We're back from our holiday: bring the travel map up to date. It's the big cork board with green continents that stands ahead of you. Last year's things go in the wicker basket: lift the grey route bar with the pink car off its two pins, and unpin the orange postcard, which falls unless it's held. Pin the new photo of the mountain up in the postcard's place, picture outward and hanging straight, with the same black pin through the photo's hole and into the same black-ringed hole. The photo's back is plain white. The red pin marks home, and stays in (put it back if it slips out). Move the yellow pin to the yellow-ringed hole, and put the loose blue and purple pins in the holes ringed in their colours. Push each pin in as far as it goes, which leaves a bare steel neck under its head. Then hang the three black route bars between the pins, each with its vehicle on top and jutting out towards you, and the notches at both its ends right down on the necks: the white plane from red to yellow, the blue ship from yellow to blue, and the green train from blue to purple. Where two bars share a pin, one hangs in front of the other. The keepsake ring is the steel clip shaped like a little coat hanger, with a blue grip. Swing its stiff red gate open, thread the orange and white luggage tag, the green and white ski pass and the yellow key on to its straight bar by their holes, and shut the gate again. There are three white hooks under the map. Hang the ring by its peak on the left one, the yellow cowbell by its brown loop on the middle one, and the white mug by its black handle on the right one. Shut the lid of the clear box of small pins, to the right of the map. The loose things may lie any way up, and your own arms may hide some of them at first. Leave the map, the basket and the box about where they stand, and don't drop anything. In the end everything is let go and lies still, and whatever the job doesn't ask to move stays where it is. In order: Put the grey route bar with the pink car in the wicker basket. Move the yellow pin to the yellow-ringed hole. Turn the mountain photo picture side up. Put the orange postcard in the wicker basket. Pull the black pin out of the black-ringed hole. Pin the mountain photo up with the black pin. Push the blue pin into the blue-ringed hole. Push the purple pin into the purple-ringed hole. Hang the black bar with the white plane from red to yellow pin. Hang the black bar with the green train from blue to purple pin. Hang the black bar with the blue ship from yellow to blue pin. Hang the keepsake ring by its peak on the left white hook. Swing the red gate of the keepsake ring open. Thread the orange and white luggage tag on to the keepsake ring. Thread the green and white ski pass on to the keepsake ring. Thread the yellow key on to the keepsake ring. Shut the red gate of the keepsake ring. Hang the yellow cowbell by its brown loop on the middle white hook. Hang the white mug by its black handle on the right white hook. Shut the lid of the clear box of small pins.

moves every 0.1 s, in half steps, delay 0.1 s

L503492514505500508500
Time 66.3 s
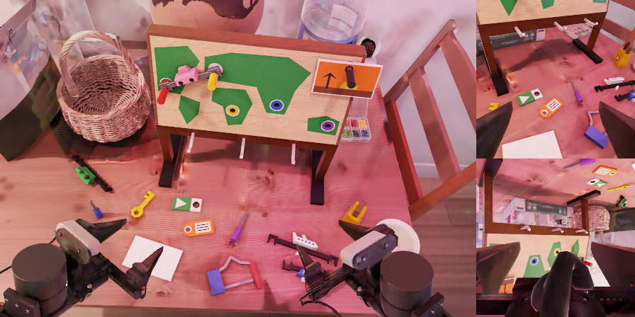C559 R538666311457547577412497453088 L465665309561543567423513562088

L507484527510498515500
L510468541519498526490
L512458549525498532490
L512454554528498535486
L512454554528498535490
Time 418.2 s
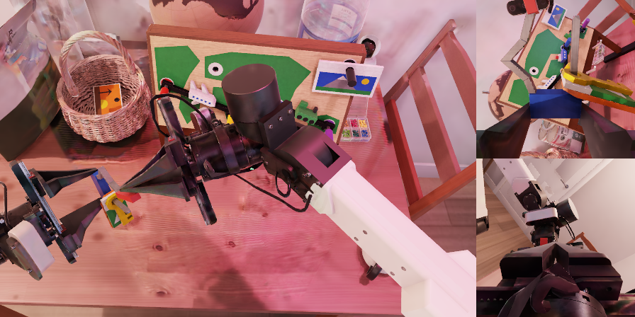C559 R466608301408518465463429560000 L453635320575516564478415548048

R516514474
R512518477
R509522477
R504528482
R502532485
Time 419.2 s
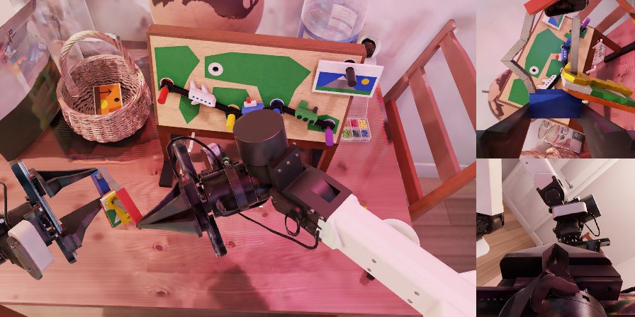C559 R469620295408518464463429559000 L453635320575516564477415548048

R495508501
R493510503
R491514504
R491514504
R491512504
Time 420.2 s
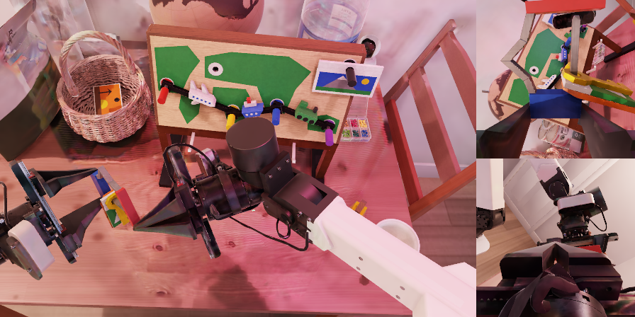C559 R467625296408518464463428559000 L453635320575516564477415548048

R495502504
R491506506
R492504505
R493504508
R491508511
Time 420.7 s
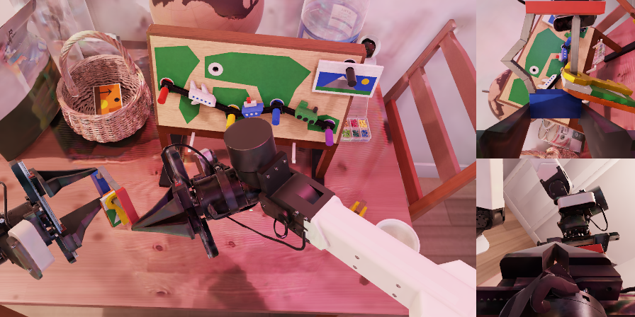C559 R466626297409517463463428559000 L453635320575516564477415548048

R491508511
R490510513
R500500500500500500500 L502500497
R500500500 L503500495
L503498495
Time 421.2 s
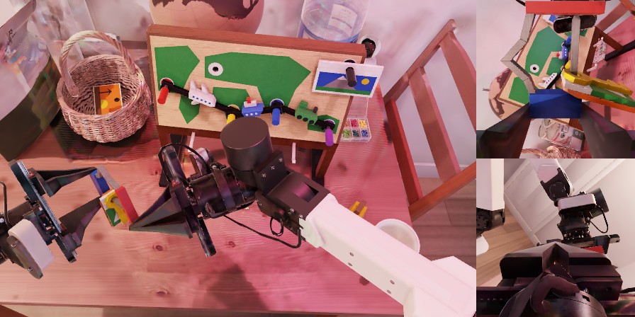C559 R465626296409516461462428558000 L452635320574516565477415548048

R500502504 L501500498
R502500501
R504498500
R504498500
hold
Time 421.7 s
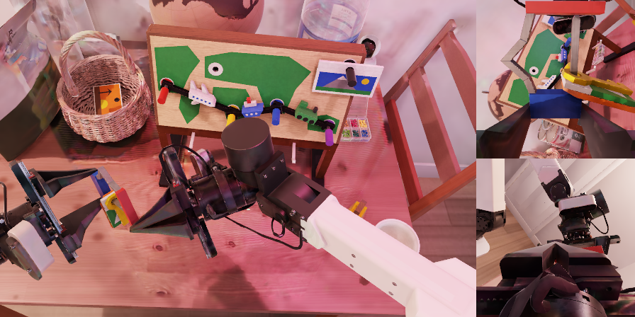C559 R466626296409516461462428558000 L453635320575516564477415548048

hold
hold
R517494503 L504512509504494505490
R536488503 L508526517506488509490
R545482499 L509544527511476513490
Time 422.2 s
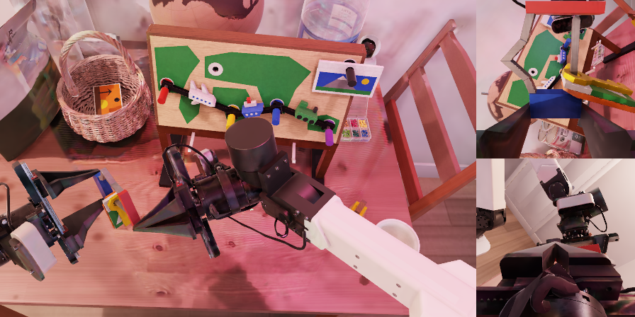C559 R468626297409517463463429559000 L454637320575516564478414547048

R546480493501494503500 L508552533515466518490
R546488505502500501500 L508554537518462520490
R546494516502506501500 L505552538521462520490
R534498521503510499500 L503552542521460520490
R523498521503512499500 L505548543521460520490
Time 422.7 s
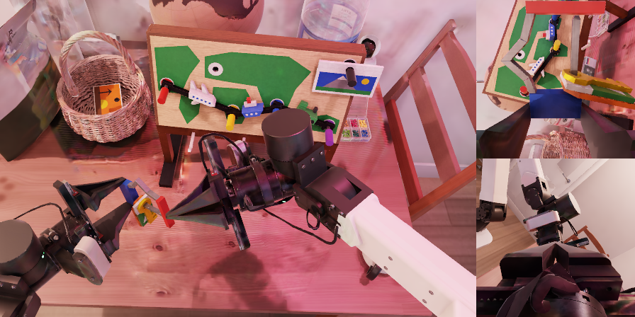C559 R478624301407518469466428561000 L459651325559519579483408535048

R510498511502506501500 L504544544524460519490
R503496502 L504542544524460519490
R500494496 L502536546523462516490
R501494494 L502528546524464515490
R501494494 L501524548523468512490
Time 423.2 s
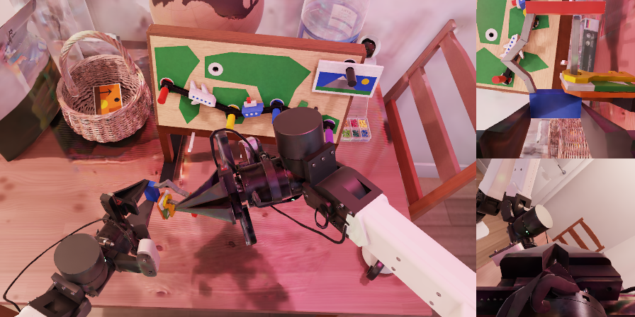C559 R480624304405519474468428562000 L464667334536517592493402521048

R500494496 L500522549522470511490
R500494496 L500514549520472510490
R501494494 L500508547519476507490
R501494494 L496498530512482503490
R501494494 L493498526511486502490
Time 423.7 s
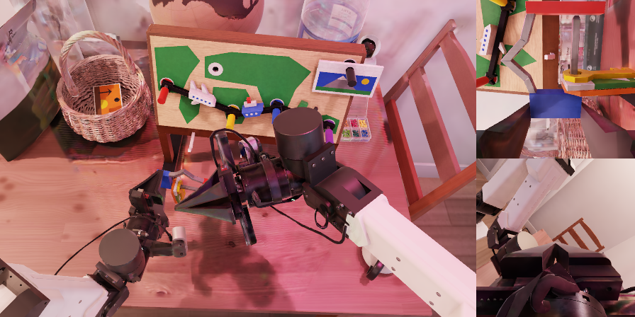C559 R480624304405519474468428562000 L467675344519510598501400510048

R501494494 L496500530508486502490
R501494494 L493504526505488503490
R502496497 L490498524504490500490
L489498522503490499490
L490496520503492499490
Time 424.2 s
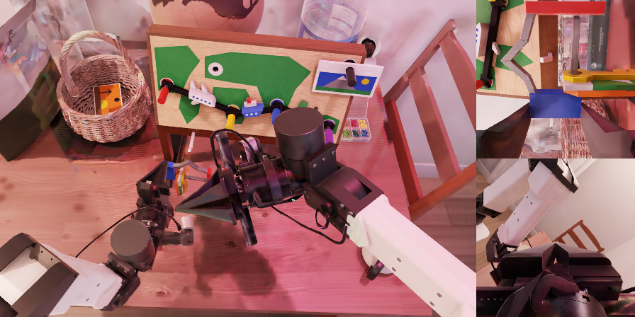C559 R480624303406518473468428562000 L468676350515506599503400506048

L490498513503492499490
L488500512502494501490
L492500514502494501490
L492498516501494498490
L493500515
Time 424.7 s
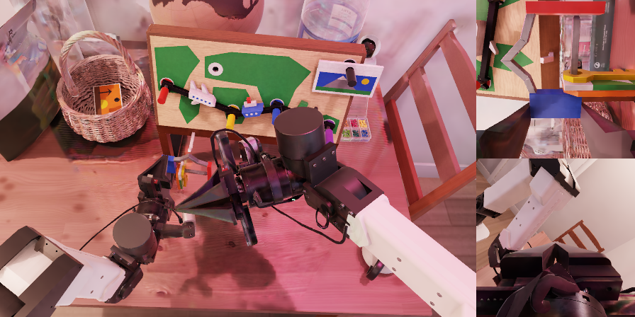C559 R480624303406518472468428562000 L468676353514506599503400505048

L490500508500494500490
L491502504
L489500503501494498490
L489500503501494498490
L491500504501494498490
L492498502501494498490
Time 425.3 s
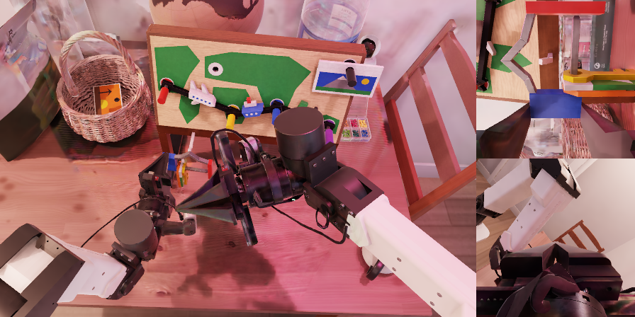C559 R480624303406518472468428562000 L468676355514506599503400506048

L490496501501494498490
L490498501501494498490
L490498501501494498490
L490498501501494498490
L490498501501494498490
L490498501501494498490
L492498502
L495498501
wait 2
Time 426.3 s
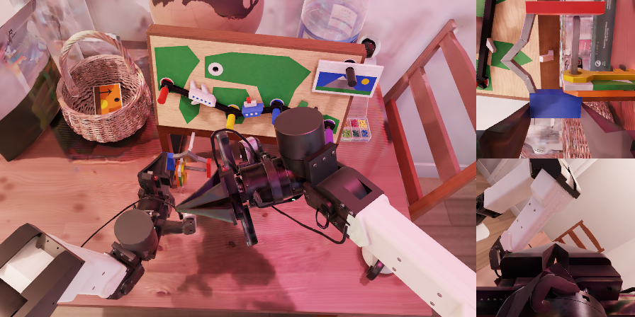C559 R480624303406518472468428561000 L468676355513506599503400505048

hold
L497500505
L498498508501496498490
L500498512
L501500514
L502502513
L501504514
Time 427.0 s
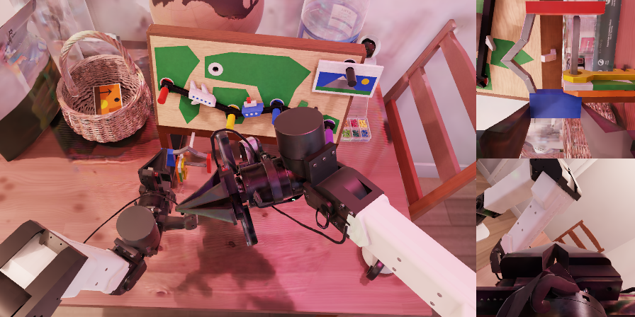C559 R480624303406518472468428561000 L467675357511505599501400504048

L502504515
L502504513
L503506511
L503510514
L503510514
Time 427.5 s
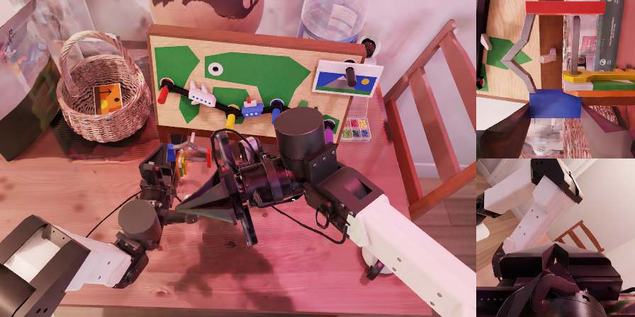C559 R480624303406518472468428561000 L467676360510505599501400504048

L502508513
L503508514
L503508511
L503508511
L503506514
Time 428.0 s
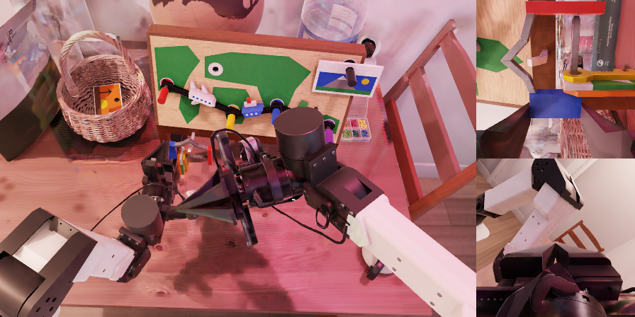C559 R480624303406518472468428561000 L468678363510505599502400505048

L504504512
L503502514
L503504514
L502506513
L503510511
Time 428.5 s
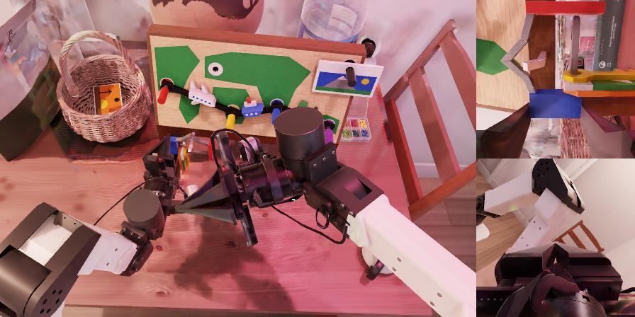C559 R480624303406518472468428561000 L468678366510504599501400504048

L503512511
L502516508
L502518504
L502514501
L502512501
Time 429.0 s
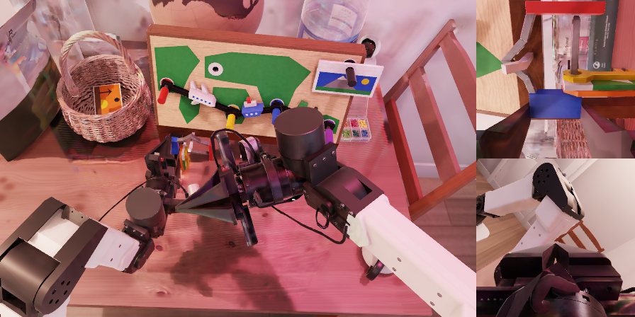C559 R480624303406518472468428561000 L468681368510506599502400505048

L502512501
L502514501
L502506501
L502504501
L502506501
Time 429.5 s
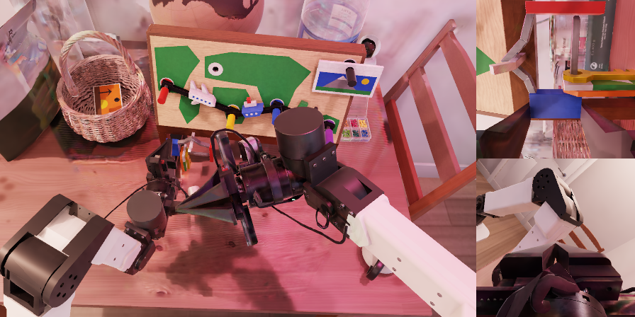C559 R480624303406518472468428561000 L468683368510505599501400505048

L502504501
L500504500
L503504499
L502506501
L500506500
L501504498
L503504499
L503506499
L500506500
L500504500
L503504499
L503506499
L500506500
L500504500
L500504500
L503504499
L503504499
L500506500
L501506498
L503506499
L502504501
L501504498
R524504498502506497500 L501504498499500502516
R548510499501514494500 L500506500499500502516
R564518502502520489514 L500506500499500502513
R570526505504520486508 L503508499
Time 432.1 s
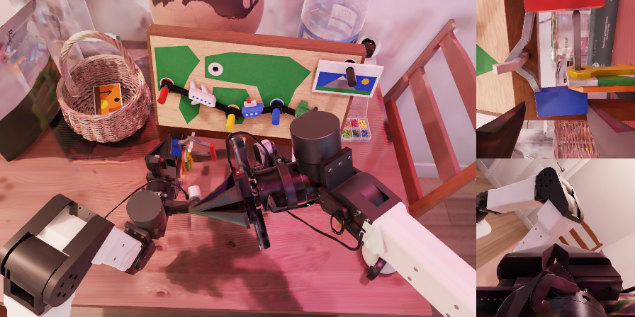C559 R486624303405520477470428562001 L468682368510504599501400504062

R569530507504520486500 L503510499
R568536508506520483507 L501510487
R568538511508520479508 L499510474
R568542511506518478505 L497510466
R567544513507516476510 L497506466
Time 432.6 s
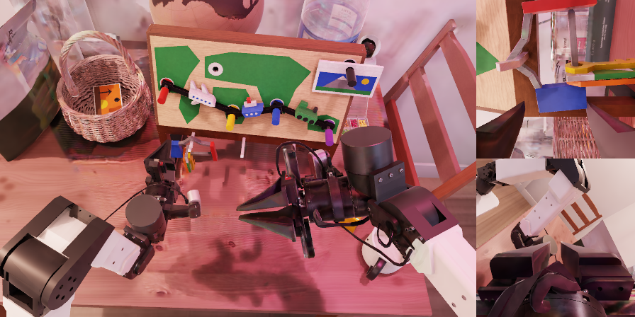C559 R501630305405531493472428563013 L468683366510504599501400504062

R566548514507514474509 L496506465
R560544513508514475505 L496508467
R560544513507512474509 L496508465
R563546515508510472509 L498508461495502504500
R559544515505508473505 L497506466495502504500
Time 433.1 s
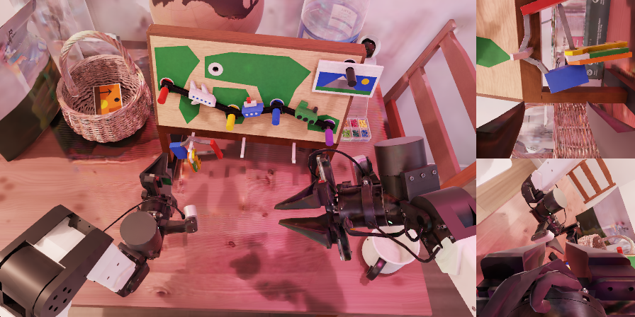C559 R517641309413549508466430563026 L467683357511504599501400504062

R556546515504506470509 L494508452491508504500
R559550519504506467508 L492510436486512503500
R553546516502506471505 L497512440484514504500
R553546516502502471509 L501514440479518504500
R559550519499502467508 L499516436474522505500
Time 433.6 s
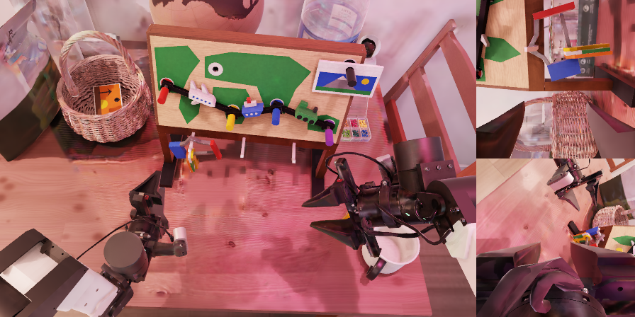C559 R530651314427567514455437563038 L465681345517510598501400510062

R552548518498500468505 L500520442475520506500
R551548517497498470508 L499526448474520508500
R555550522494498468508 L497524451474520508500
R550546518494498471505 L497522458475518506500
R549546516493496470508 L498524461475520506500
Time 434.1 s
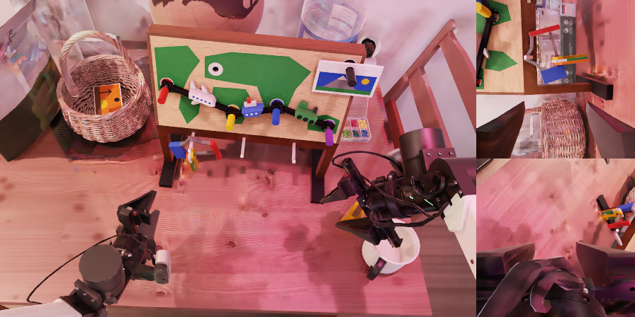C559 R542663319444582513441450564050 L464680333531523592505403523062

R551550519489496468508 L497524458473520507500
R546546516489496472505 L500524462477518507500
R546548516486496473500 L500526462475520506500
R550550521484494469500 L499520460475522506500
R543546517485496475500 L501516463478520505500
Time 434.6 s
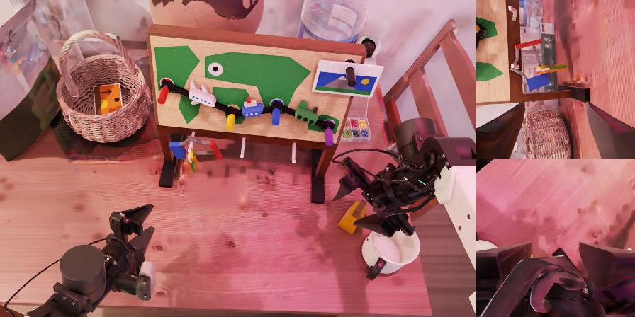C559 R553674325463593505430469564058 L463681325542537583510407536062

R543546514482494475500 L500520465478518505500
R547550519479494473500 L498518464478518505500
R540544515481496477500 L501514468482516506500
R537538513480498479500 L502514471485514505500
R534536514480498479500 L499512474487514506500
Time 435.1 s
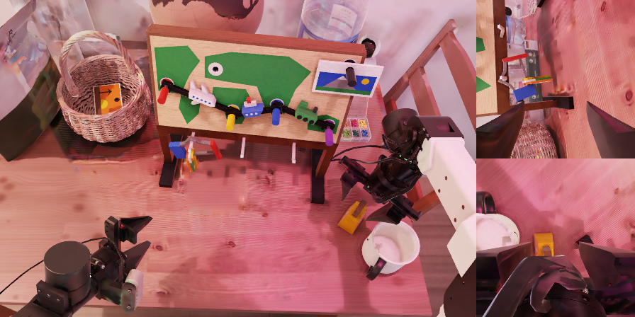C559 R562685331480598492424489564058 L462681319551547572516412546062

R533540511477498479500 L499510474488512504500
R529532506480498483500 L501510482491508504500
R524526503483500485500 L503510488493506503500
R519520500484500488500 L502508492496504502500
R517518499486500489500 L501508494
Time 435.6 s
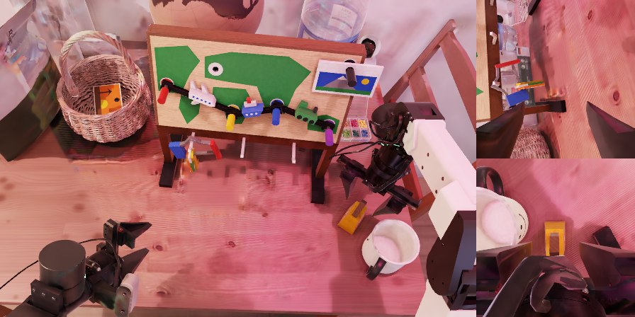C559 R567692335491598480422506563058 L462682316553551568519415549062

R512514496489500491500 L501506494
R510512495491502492500 L501506494
R510514495490502494500 L501506494
R510518495488502493500 L501506494
R510518495488502493500 L501506494
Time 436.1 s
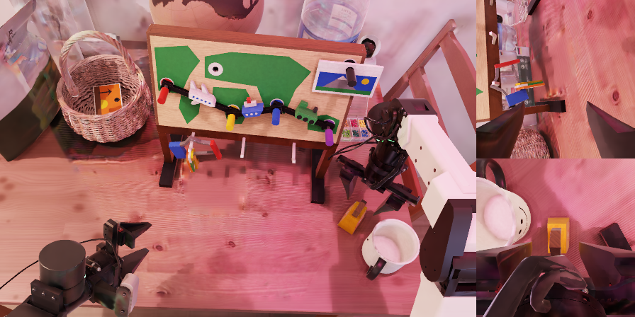C559 R569695336495597476422512562058 L462682316553551568519415549062

R509510494492502493500 L502506492
R507506492494502494500 L502506492
R505504491495502497500 L501504494
R505502491495502497500 L501504494
R505502491495502497500 L501504494
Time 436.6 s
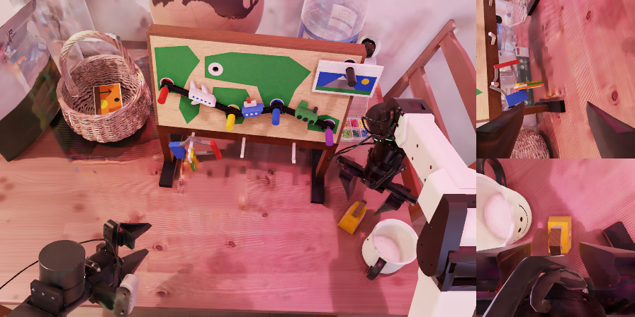C559 R570696336496596474423514562058 L462682316553551567519415549062

R505502491495502497500 L502504497
R503502490495502497500 L502504497
R503502490495502497500 L502504497
R504504493 L502504497
R504504493 L502504497
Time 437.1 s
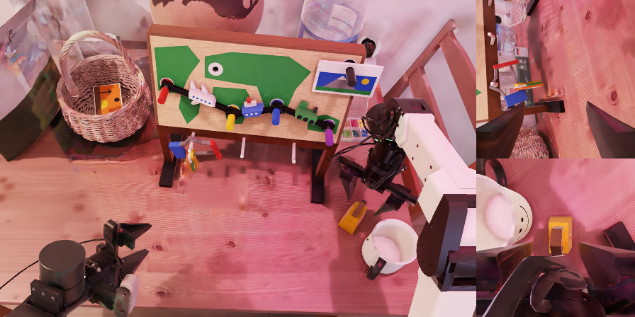C559 R570696336497596473423515562058 L462682316553552567520415550062

R504504493 L502502497
R504502493 L500502496
R504502493 L500502496
R503502495 L502504497
R502502497 L502504497
R502502497 L502504497
R502502497 L502502497
R502502497 L502502497
R502502497 L502502497
R502502497 L502504497
R502502497 L500504496
R502502497 L502502497
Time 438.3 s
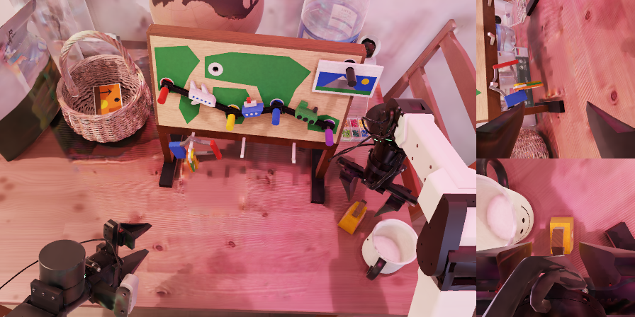C559 R570697335497596472423516562058 L462682316553552567520415550062

L502504497
L500504496
L500504496
R501506505501506498500 L500504496
R502512513502512497500 L502504497
R501522510504510498500 L502504497
R500526504503506499500 L500504496
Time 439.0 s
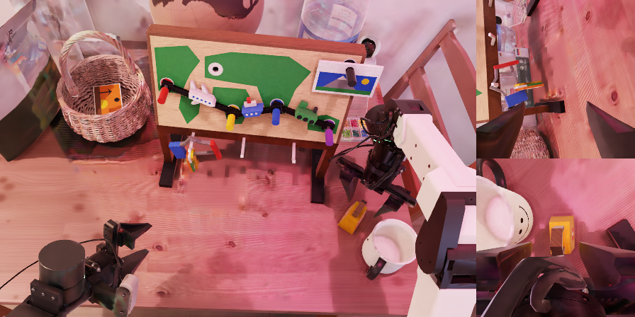C559 R570698336497596472426517565058 L462682316553551567520415549062

R498518503 L500504496
R498516503 L502504497
R498518499 L502504497
R497518498 L502504497
R496510502 L500504496
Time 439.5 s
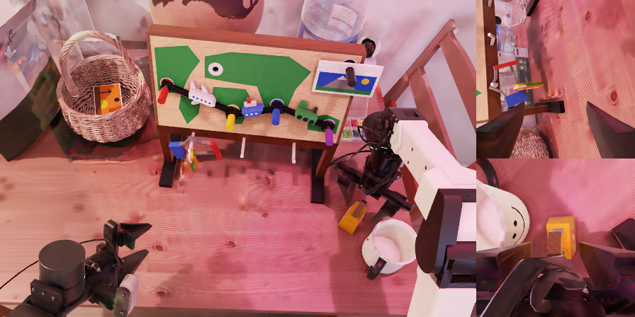C559 R570703335497596472428517567058 L462682316553552567520415549062

R496508502 L500504496
R497512501 L500504496
R496514500 L500504496
R496514500 L502506497
R498508499 L502506497
